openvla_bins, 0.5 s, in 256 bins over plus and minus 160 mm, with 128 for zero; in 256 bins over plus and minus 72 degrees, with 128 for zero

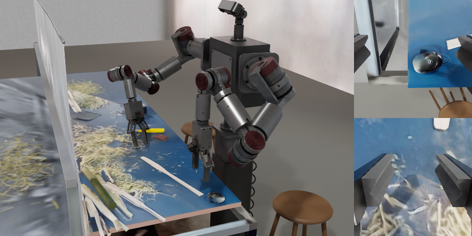R -174 120 1996, 19 98 1, -70 15 -70, 45. L 84 205 1486, -1 93 37, -34 -35 88, 82. Camera 841, 0 -94 -34

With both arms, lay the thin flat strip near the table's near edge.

154 160 64 137 142 141 142 128 128 128 128 128 128 254
